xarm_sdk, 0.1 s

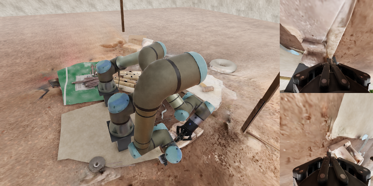R 288 -415 -149, 39 43 -82, -16 90 40, 0. L 334 -378 -107, -68 -9 -73, 24 -97 -10, 0. Camera -105 -828 732, 29 74 -60, 93 -36 0
right.set_servo_cartesian([287.7, -415.3, -148.6, 153.8, 24.6, 178.4])
right.set_gripper_position(0)
left.set_servo_cartesian([333.5, -377.9, -107.3, -172.3, 42.4, 19.0])
left.set_gripper_position(3)

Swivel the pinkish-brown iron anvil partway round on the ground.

right.set_servo_cartesian([287.4, -414.9, -148.7, 153.7, 24.5, 178.3])
left.set_servo_cartesian([332.8, -375.3, -106.6, -172.4, 42.4, 18.6])
left.set_gripper_position(2)
